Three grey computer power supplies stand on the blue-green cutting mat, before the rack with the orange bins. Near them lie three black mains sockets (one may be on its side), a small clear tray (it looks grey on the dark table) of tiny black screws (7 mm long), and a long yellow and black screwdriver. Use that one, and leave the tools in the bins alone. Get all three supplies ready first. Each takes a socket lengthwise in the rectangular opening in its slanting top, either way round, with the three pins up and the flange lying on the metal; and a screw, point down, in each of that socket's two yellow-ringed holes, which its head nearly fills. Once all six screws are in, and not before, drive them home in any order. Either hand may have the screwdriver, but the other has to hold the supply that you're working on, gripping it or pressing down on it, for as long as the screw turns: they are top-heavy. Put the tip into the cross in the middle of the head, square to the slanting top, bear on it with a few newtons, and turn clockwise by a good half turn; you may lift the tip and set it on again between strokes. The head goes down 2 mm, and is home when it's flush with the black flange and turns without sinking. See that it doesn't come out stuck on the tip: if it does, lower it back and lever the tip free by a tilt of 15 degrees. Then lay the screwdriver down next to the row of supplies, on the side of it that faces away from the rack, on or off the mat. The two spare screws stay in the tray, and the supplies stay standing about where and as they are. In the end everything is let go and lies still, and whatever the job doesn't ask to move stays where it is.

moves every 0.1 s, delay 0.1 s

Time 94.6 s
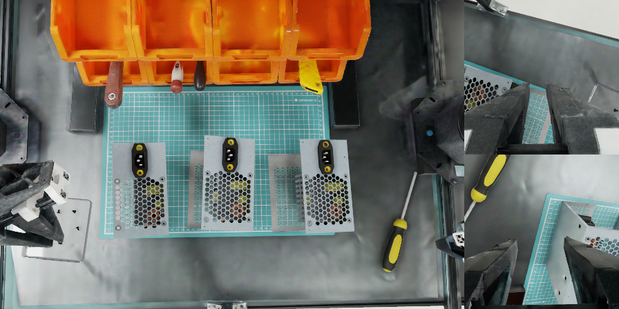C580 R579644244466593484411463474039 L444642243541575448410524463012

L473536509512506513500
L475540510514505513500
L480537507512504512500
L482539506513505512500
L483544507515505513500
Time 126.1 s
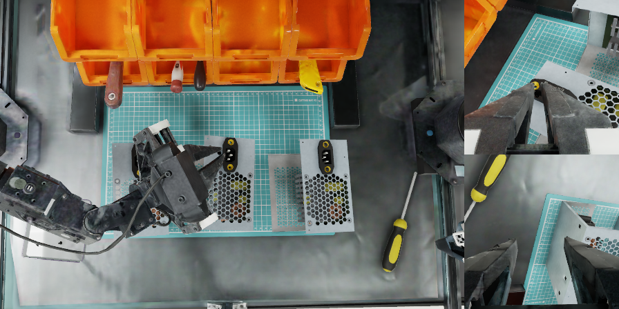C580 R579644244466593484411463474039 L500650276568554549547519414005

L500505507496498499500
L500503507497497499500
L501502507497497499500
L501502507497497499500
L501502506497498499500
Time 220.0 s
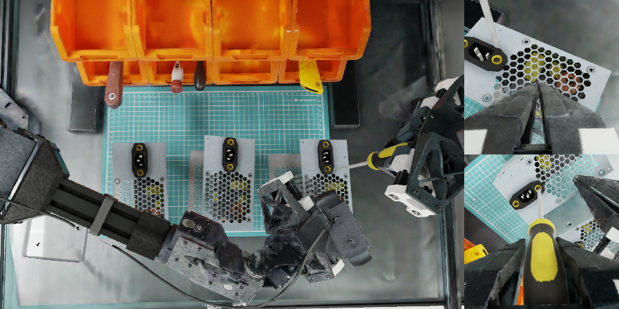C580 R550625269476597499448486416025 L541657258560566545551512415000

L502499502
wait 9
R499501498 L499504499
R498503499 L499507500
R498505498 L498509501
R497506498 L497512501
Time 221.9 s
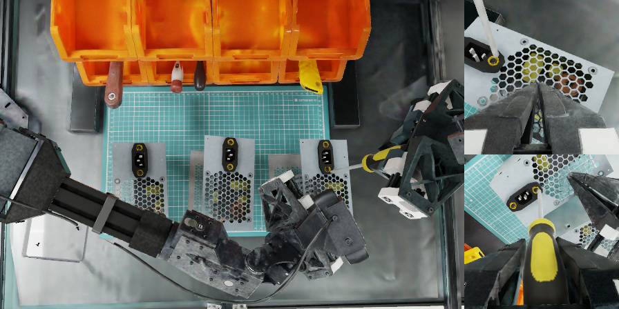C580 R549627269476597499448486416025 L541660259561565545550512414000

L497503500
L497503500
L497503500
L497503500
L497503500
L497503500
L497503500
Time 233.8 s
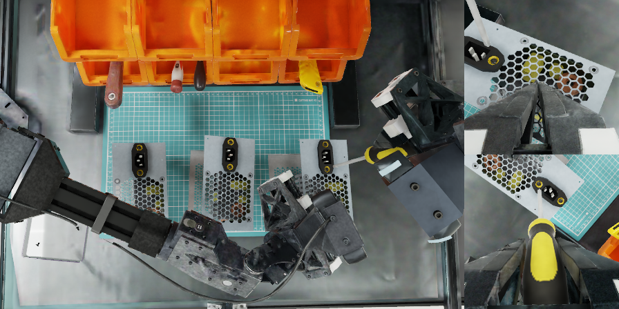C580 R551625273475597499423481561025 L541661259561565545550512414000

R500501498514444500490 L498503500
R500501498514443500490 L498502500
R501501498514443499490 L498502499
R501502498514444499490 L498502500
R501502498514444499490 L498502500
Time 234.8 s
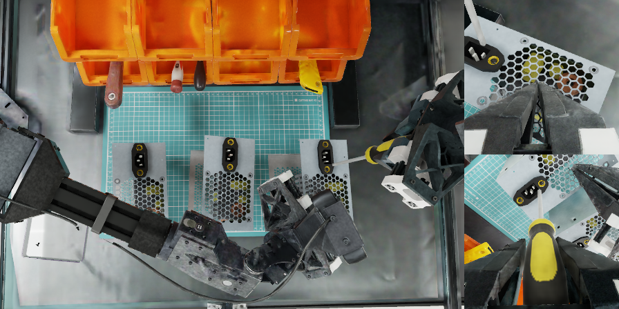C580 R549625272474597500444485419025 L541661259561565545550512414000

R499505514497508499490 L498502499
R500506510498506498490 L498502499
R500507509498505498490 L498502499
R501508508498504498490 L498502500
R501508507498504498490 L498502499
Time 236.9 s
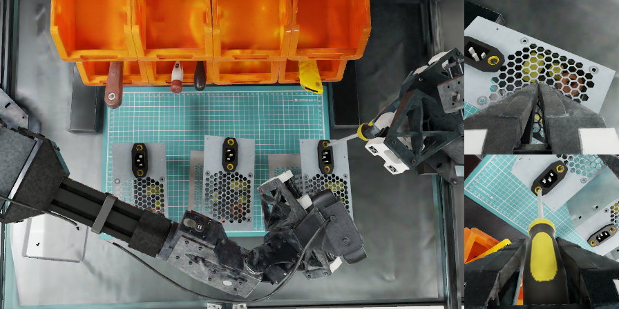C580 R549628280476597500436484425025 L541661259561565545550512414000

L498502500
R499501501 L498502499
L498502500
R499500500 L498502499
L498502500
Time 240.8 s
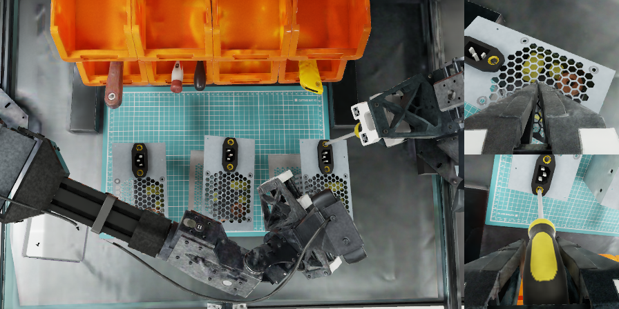C580 R549629282475597499405475481025 L541661259561565545551512415000

R499501500491532499490 L498503499
R498501500492532500490 L498502499
R499501500492532500490 L498502500
R499501500492532499490 L498502499
R499501500492531499490 L498502499
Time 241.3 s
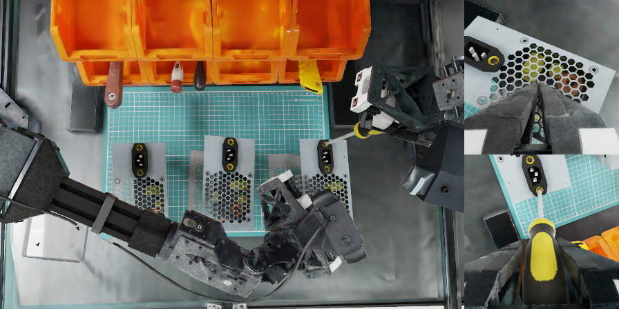C580 R549630282475597499409476533025 L541661259561565545551512415000

R499501500492531499490 L498502499
R498501500492532500490 L498502499
R499501500491532500490 L498503499
R499501500491532499490 L498502500
R499502500492532499490 L498503499
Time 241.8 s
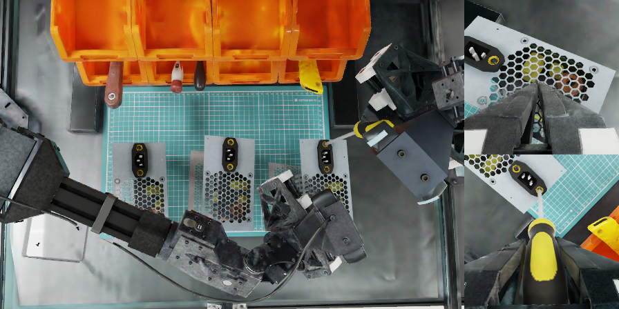C580 R550630283475597499436484576025 L541661259561565545551512415000

R499501500492532499490 L498503499
R499501500492532499490 L498502499
R499501500492532499490 L498503499
R499501500492532500490 L498503499
R499501500492532500490 L498503499
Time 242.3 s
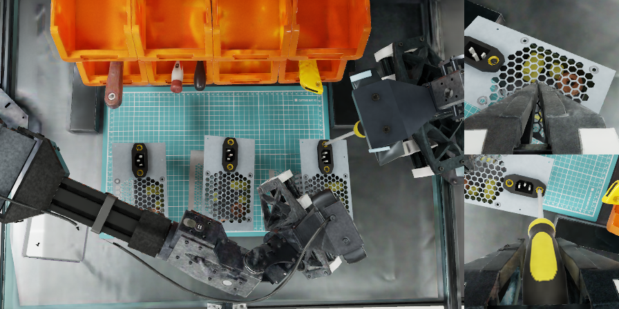C580 R551630282475597499482496598025 L541661259561565545551512415000

R499501501492532499490 L498503499
R499502501492531499490 L498503499
R499501501492532500490 L498503499
R499502500492532500490 L498503499
R500502500492532499490 L499503500
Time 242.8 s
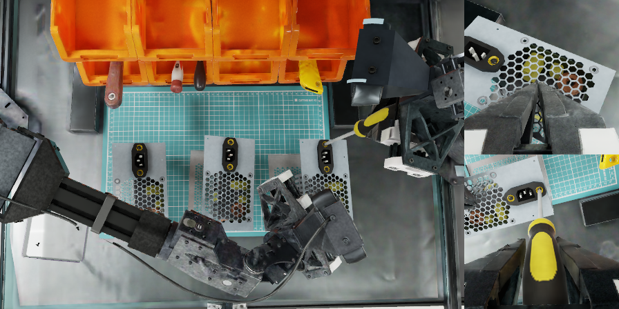C580 R551631282475597499532509594025 L541661259561565545551512415000

R499501500492531500490 L498503499
R500502500492531500490 L498503499
R500501501492532500490 L498503499
R500501500492532500490 L498503499
R500501500492532500490 L499503500
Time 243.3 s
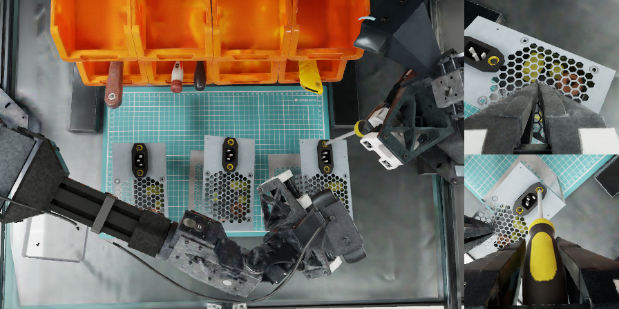C580 R552631281475597499570519569025 L541661259561565545551512415000

R500501500492531500490 L498503499
R499501500492531500490 L498503499
R499501500492531500490 L498503499
R499501500492532500490 L499503500
R500501500492532499490 L499503500
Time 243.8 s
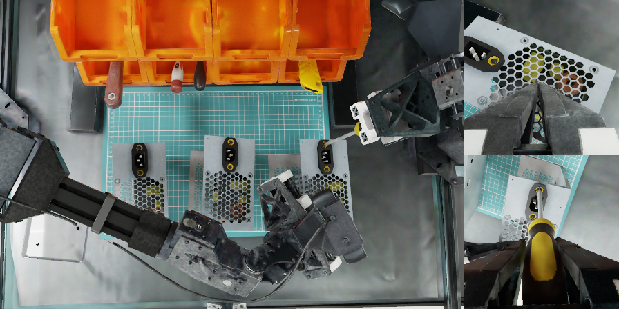C580 R551631280475597499595525518025 L541661259561565545551512415000

R500501500492531499490 L498503499
R500501500493531499490 L498503499
R500501500495520500490 L498503499
R500501500498508500490 L498503499
R500501501 L498503499
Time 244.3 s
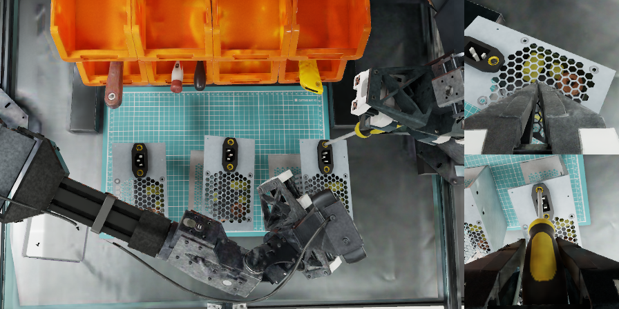C580 R551630279475597499595524480025 L541661259561565545551512415000

L498503499
L498503499
L498502499
L498503499
L498503499
R501498501 L498503499
R502493501 L499503500
R503488501 L498503499
R503483500 L498503500
R502485500 L498503499
R500488500 L498503499
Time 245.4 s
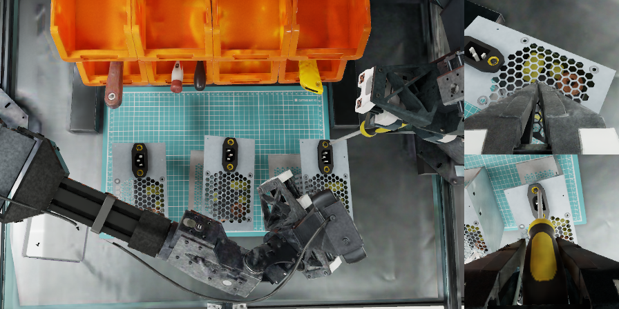C580 R552629280477597499595522480025 L541661259561565545550512415000

R498491500 L499503500
R497492500 L498503499
R497491500 L498503499
R497491500 L498503500
R498494500 L498503499
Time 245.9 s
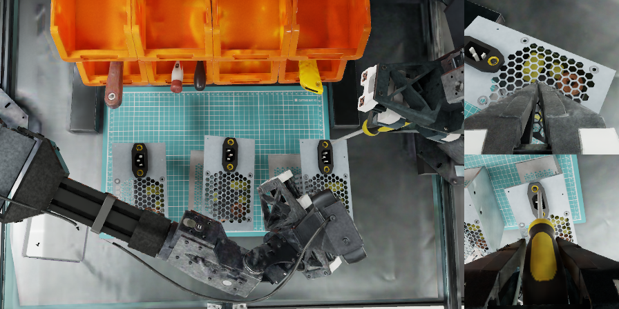C580 R552627280477597499595523480025 L541661259561565545550512415000

R499496501 L498503500
R499498501 L498503500
L499502500
L498503500
L498503499
L498503499
L498503499
L498503499
L498503499
L498503500
L498503499
L498503500
L498503499
L498503500
L498503500
L498503499
L498503500
R501500500506479499490 L497488500
R501499500511458500490 L496473498
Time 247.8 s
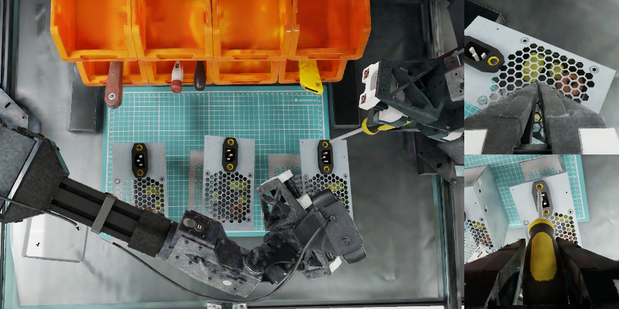C580 R552626280475597499596524487025 L541661259561565545551512415000

R500500500513451500490 L483468496
R500500499512455500490 L473466495
R500501499510462500490 L469468493500501496500
R500501499510462500490 L465473492500502496500
R499500499510460500490 L462477494500502497500
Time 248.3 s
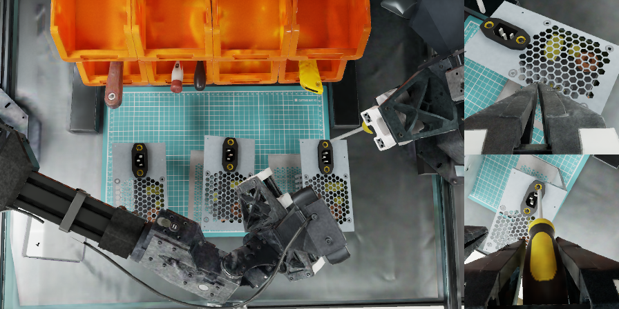C580 R553626281475597499584522550025 L531655259558567547552514416000

R499501499510463500490 L464480497
R499501498510463500490 L464482500
R499501498510460499490 L462487502
R499501497509462499490 L464488502
R499501498510459499490 L464494501
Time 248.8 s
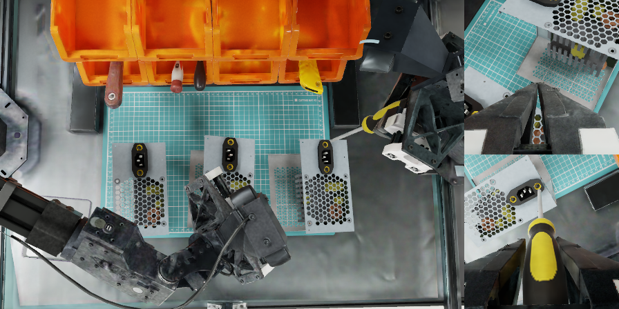C580 R553626282475597500533509594025 L512651259558567546552513416000

R499501498511455500490 L463502500502501498500
R500501498509464500490 L471503499
R500501497510460500490 L483512491
R500501497512451500490 L493521486
R500500497514444500490 L498516488
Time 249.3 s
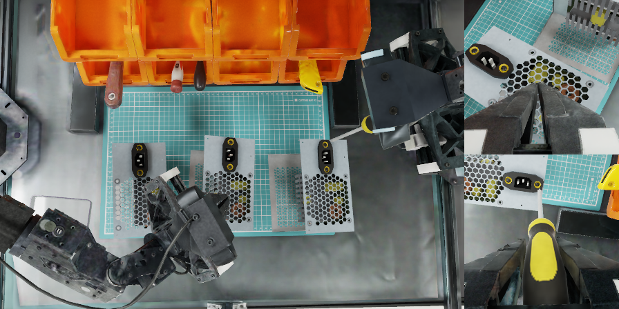C580 R552626283475597500474494596025 L501654259559566547553512416000

R500500497514444500490 L500512492502503500500
R500501497514444499490 L501506497
R501501496513443499490 L502504498
R500501497514443499490 L502504498
R501501497514443500490 L502504498
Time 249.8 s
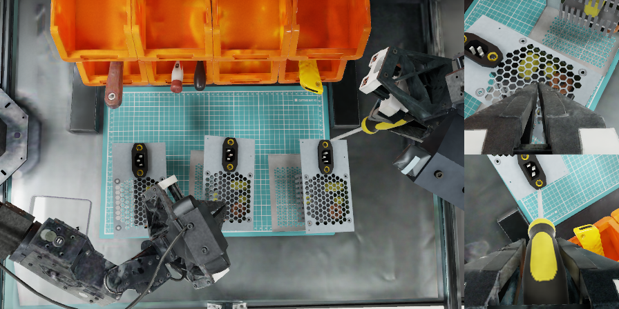C580 R550626283475597500409477535025 L501656257560566546552512415000

R501501497513443499490 L501503499
R502501497513443499490
R502502498514444499490
R501502498514445499490 L500500498
R499488498508465499490
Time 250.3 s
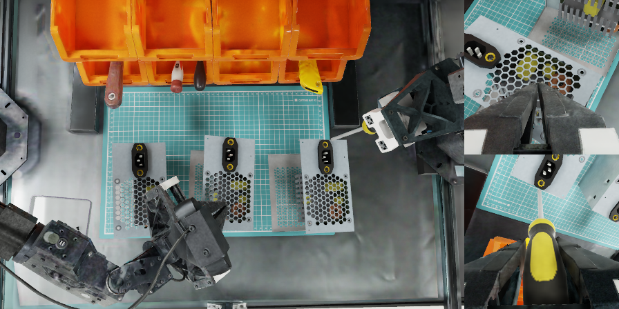C580 R550625282475597500420479444025 L501657257560565546551513415000

R496473497503485499490
R496477497500497499490
R484484495
R472489492
R466490491500498498490
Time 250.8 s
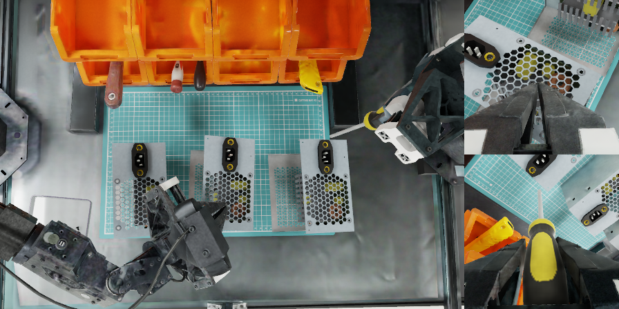C580 R546616281474597500434482427025 L501657256560565546551513415000

R464493491
R462497490
R462499491500498499490
R462501491
R461502490501498499490
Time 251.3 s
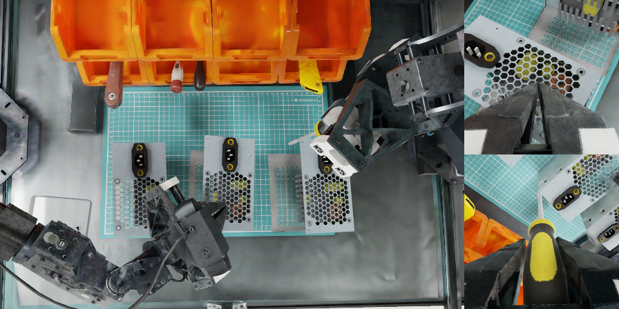C580 R527614277475597500435484426025 L501657256560565546551513415000

R463503490
R467509489
R473512488500498500490
R478512487
R483509488
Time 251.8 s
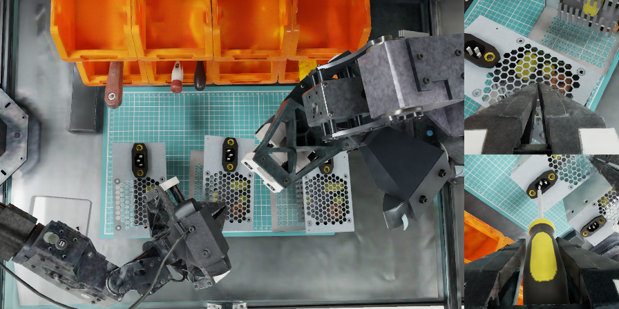C580 R513618274476597501436485425025 L501657256560565546551513415000

R491509489
R497510489
R500510490
R502511491
R503511492
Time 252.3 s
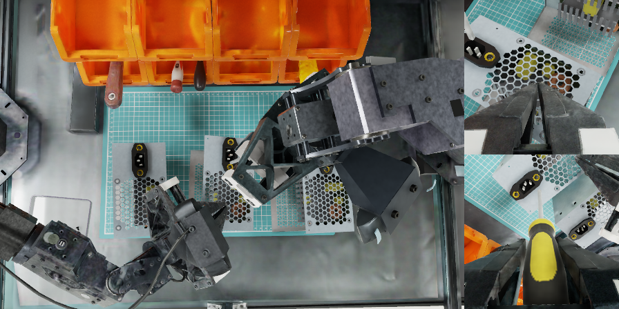C580 R510621271475597501437484424025 L501657256560565546551513415000

R503511493
R503511493
R503510493
R504508494
R504506495
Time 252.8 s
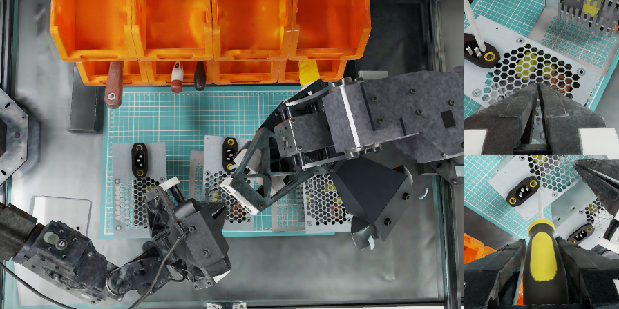C580 R509624269475597501437484424025 L501657256560565546551513415000

R504504496
R504504497
R504504497
R504503497
R503502497
R502501497
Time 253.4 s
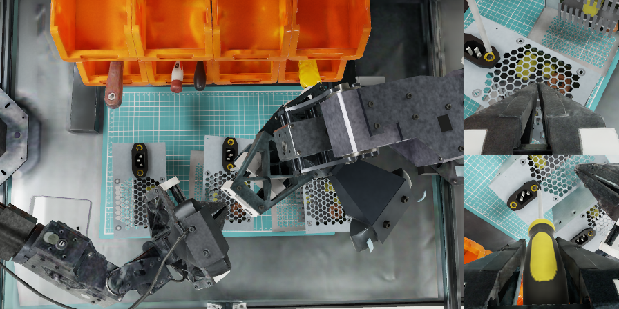C580 R510625269476597501437485424025 L501657256560565546551513415000

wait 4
R501498500
hold
R501498501
hold
R500500501 L499504499
R499501502 L499507499
R499502503 L499510499499500501500
R499502504 L498512501
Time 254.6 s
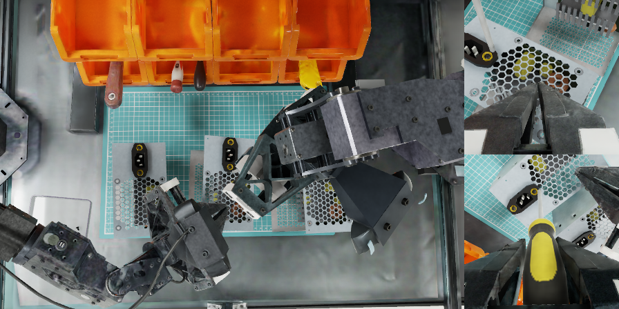C580 R510626268476597501437485424025 L501658256561565546551512415000

R499501503 L497511501
R499502505 L496511502
R498502505 L496512503
R498503505 L497511503
R498501505 L497508503
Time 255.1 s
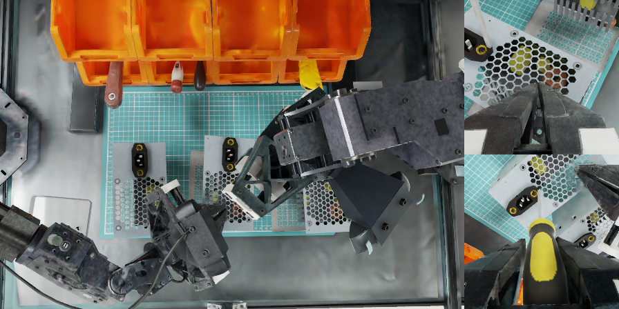C580 R510627268476597500437485424025 L501660255560566545551512415000

R499500505 L497506503
R499500505 L497505503
R499500505 L498505503
R499500504 L498504502
L498504502
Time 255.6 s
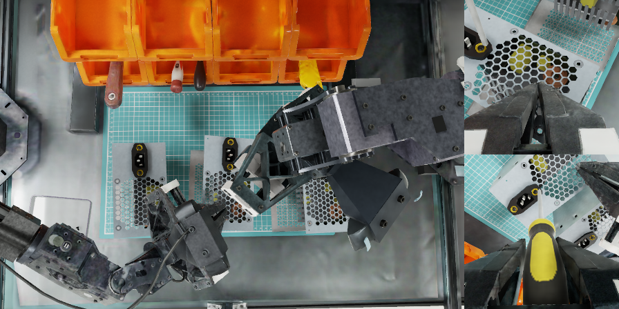C580 R510627269476597501437485424025 L501661256560566545551512415000

L498504502
L498504502
L498504501
L499504502
R500501502 L499504502
R499502504 L498504501
R499502505 L498503501
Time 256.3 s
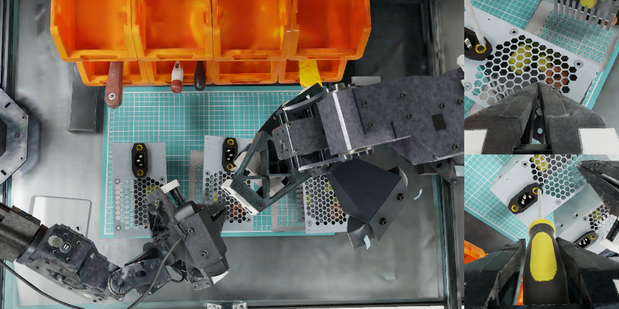C580 R510627269476597501437485424025 L501661255561565545550513415000

R500502505 L498504502
R500502503 L499503501
R500503501 L499504502
R499503500 L499503502
R499502500 L498504501
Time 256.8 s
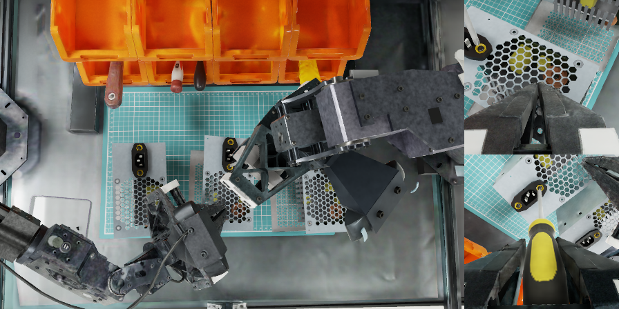C580 R509628271476597501437485424025 L501661255561565545550513415000

L498504501
L498503502
R500502499 L499504501
L499503501
L498503501
L498504501
L498504501
L499504502
R500500499 L499504502
R501500498 L498504501
L498504501
R501502499 L499503501
R500502499 L499503502
L498504502
L498504502
L498504501
L498504502
L498504502
L499503502
L498504502
L498504501
R500501499 L498504501
R500502498 L499504502
R500503499 L498503502
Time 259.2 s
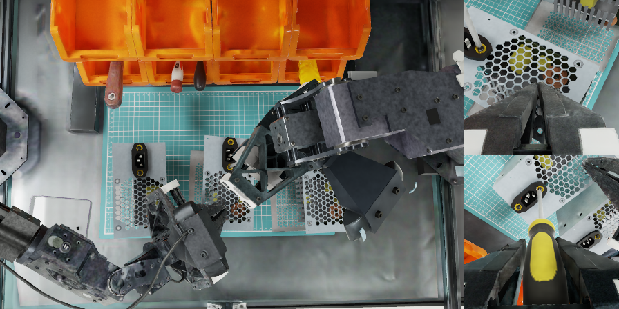C580 R509629271476597501437485424025 L501661255561565545550513415000

L498504502
R500502500 L499503502
R501503500 L499503502
R501503500 L499503502
R500503500 L499503501
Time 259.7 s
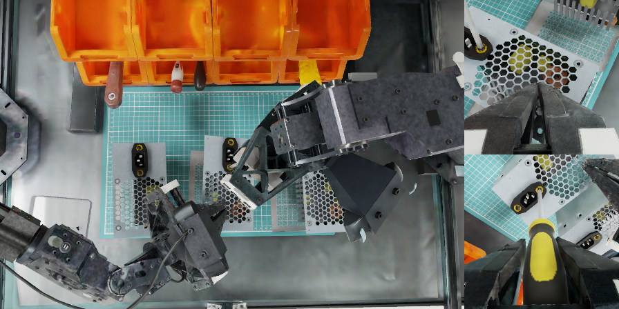C580 R510629271475597501437484424025 L501661255561565545550513415000

R500503500 L498504501
R500503500 L498504501
R500502500 L499503502
R500502500 L499503501
R500502500 L499503501
R500502500 L499503501
R501497500 L499503501
R502492500 L498503501
R502491497 L499503502
R501490495 L498504501
R499490493 L499503502
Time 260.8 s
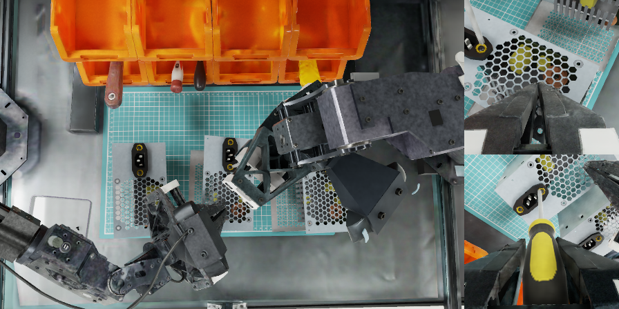C580 R511628270477597501436485424025 L501661255561565545550513415000

R497491491 L499503501
R497492494 L498504502
R497494498 L499503501
R496496501 L499504502
R496497504 L499503502
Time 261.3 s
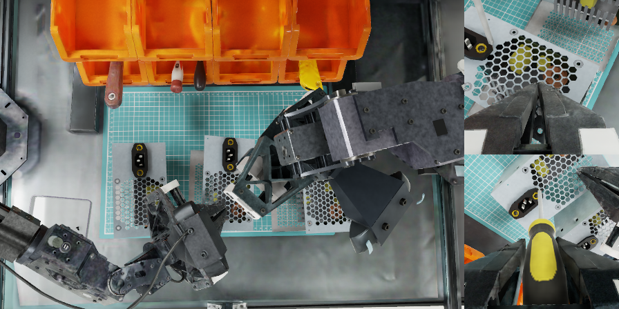C580 R511627268477597500437485424025 L501661255561565545550513415000

R496498506 L499503501
R496499506 L498503501
R498499506 L499503501
R498498505 L499503502
R499498504 L499503502
R499498505 L499503501
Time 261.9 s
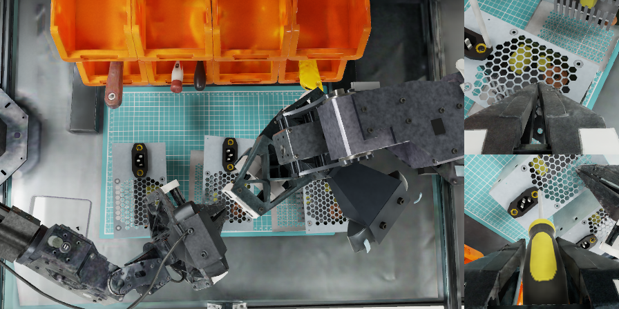C580 R510628268476597500437485424025 L501661255561565545550513415000

R498497505 L499503501
R499498504 L498503501
R499498502 L498503501
R499497501 L499503501
R500498500 L499503502
R499497500 L499504502
R499498500 L499503501
R499497500 L498504501
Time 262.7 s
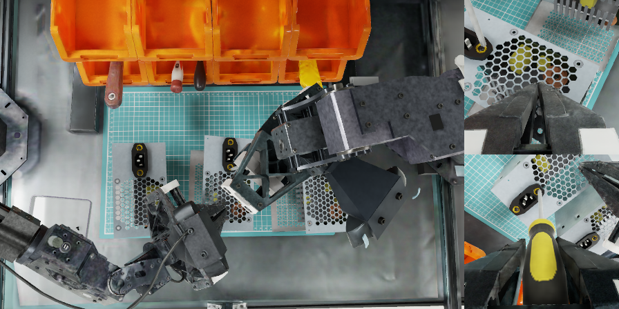C580 R510627270476597501437485424025 L501661255561565545550513414000

L498504501
L499503501
L499503502
L499504502
L499503502
R501502501 L498504501
R500502504 L499503501
R501502504 L498504501
R502503504 L499503502
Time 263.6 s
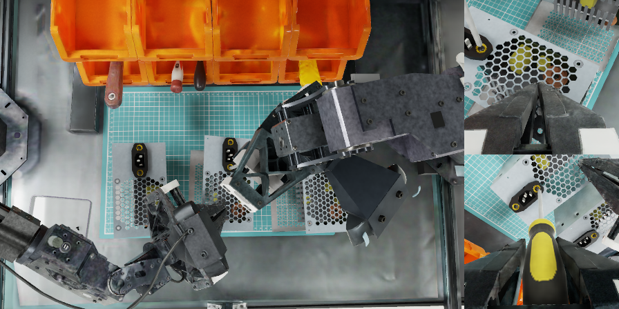C580 R509627270476597501437485424025 L501661255561565545550513414000

R502503502 L499503502
R503504501 L499503502
R503504500 L499503501
R503504500 L498504501
R502503500 L498503501
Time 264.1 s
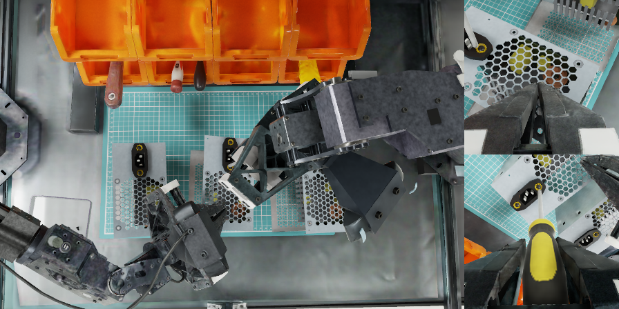C580 R509628271475597501437485424025 L501661255561565545550513414000

R502502500 L499503502
R503502500 L499504502
R503502500 L499504502
R503502500 L499503501
R502501500 L499503501
L498504501
L499503501
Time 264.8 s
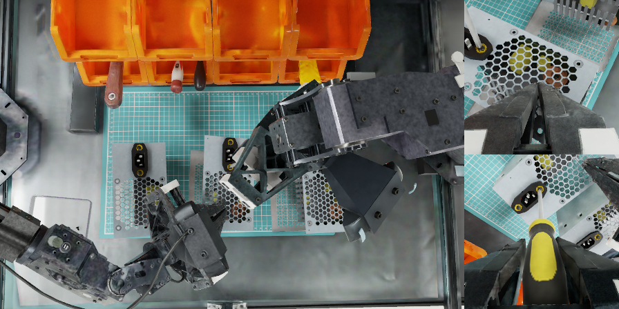C580 R509629271476597501437485424025 L501661255561565545550513414000

L499503501
L499503502
L498503501
L499503501
R500501500 L498504501
R500502500 L499503502
R500502500 L499503502
R500502500 L499503502
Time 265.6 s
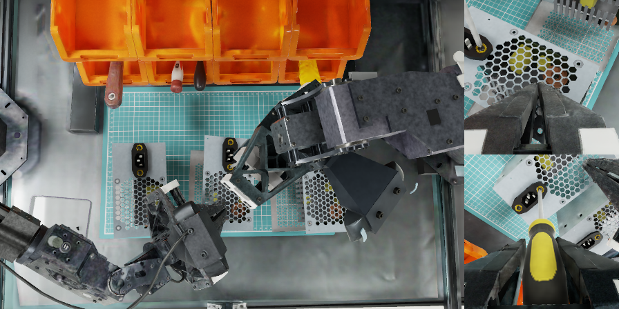C580 R510629271476597501437485424025 L501661255561565545550513414000

R500503500 L499503501
R500503500 L499503501
R501503500 L498503501
R501503500 L498504501
R500502500 L499503502
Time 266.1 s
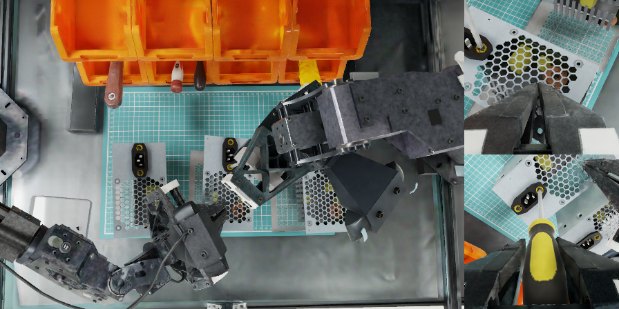C580 R510629271475597500437484424025 L501661255561565545550513414000

R500502500 L499503502
R500502500 L498504501
L499503501
L499503501
R500502500 L499503502
L498504501
L498504501
L499503501
R500502499 L499503502
L499503502
L499503502
L498504501
R500502499 L499503501
R500502499 L499503501
R500503500 L499503502
R500503500 L498503501
R501503500 L499503501
R500503500 L499503501
R500503500 L499503501
R500502501 L499503501
R500502500 L498504501
R500502500 L499503501
R500502501 L498503501
R500502500 L499503501
R500502500 L498503500
R500503500 L498503501
R500502500 L499503501
R502497500 L499503501
R503493500 L499503501
R502491498 L499503501
R502489495 L499503501
R500489493 L499503501
R498488490 L498503500
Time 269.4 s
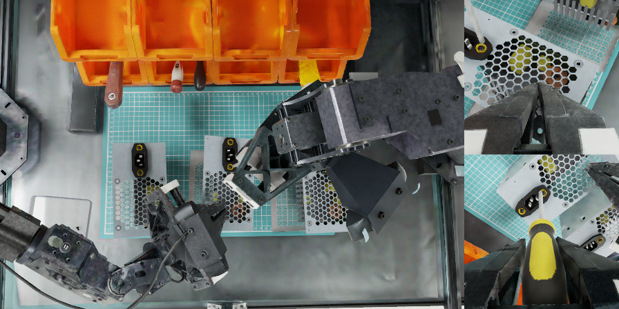C580 R511629271478598501436486424025 L501661255561565545550513414000

R498488491 L499503501
R498491495500499503490 L499503501
R497493498 L499503501
R497495501 L499503501
R497497503 L499503501
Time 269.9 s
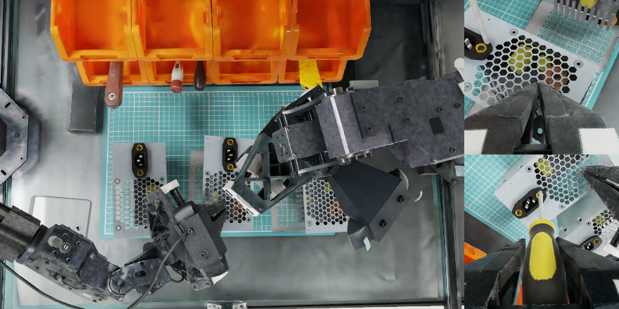C580 R511628269478597501436486424025 L501661255561565545550513414000

R498496503 L499503501
R499496502 L499503501
R499494502 L499503501
R499495502 L498504501
R499494502 L498503501
R499495502 L499503501
R500495502 L499503501
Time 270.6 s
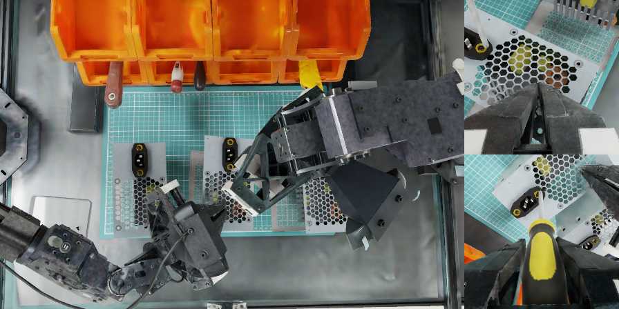C580 R510628269477597501437486424025 L501661255561565545550513414000

R500495501 L498504501
R500495501 L498504500
R500495501 L499503501
R500496500 L499503501
R500497500 L499503502
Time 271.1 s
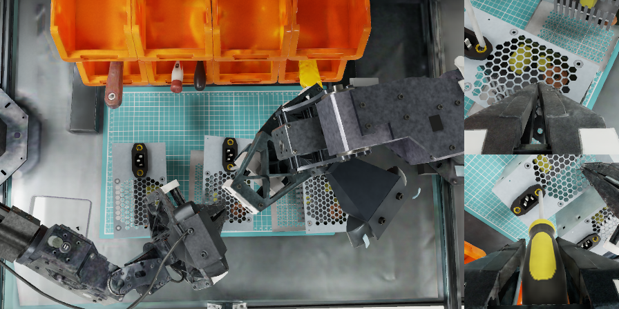C580 R510628270476597501437486424025 L501661255561565545550513414000

R500498500 L499503501
R500498500 L498503501
L498503500
L498503501
L499503501
R500500501 L499503501
R501501503 L498503500
R501502503 L499503501
